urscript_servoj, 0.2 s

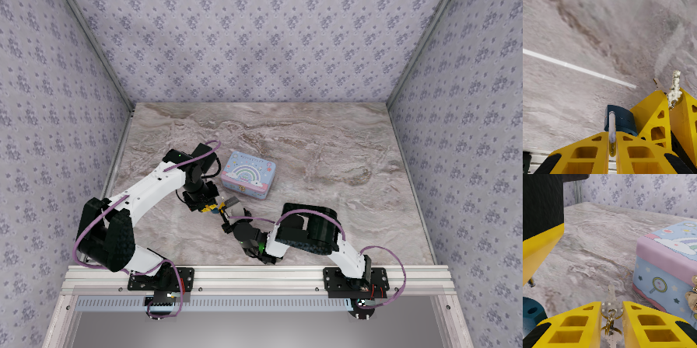R joints 75 125 44 71 44 5, 230 110 66, 85 51 -13, 51 -86 3, 13. L joints -27 84 61 -65 12 -51, 207 159 101, -7 -19 -98, 41 -90 14, 4. Camera -164 -8 945, 50 0 -86, 0 -100 0
servoj([1.3073, 2.1731, 0.7717, 1.2356, 0.7632, 0.0832]) # right
rq_move(219) # right
servoj([-0.4760, 1.4671, 1.0712, -1.1370, 0.2074, -0.8970]) # left
rq_move(245) # left

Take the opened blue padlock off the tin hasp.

servoj([1.3042, 2.1712, 0.7685, 1.2418, 0.7425, 0.0814]) # right
rq_move(255) # right
servoj([-0.4873, 1.4796, 1.0781, -1.1102, 0.2538, -0.8903]) # left
rq_move(255) # left
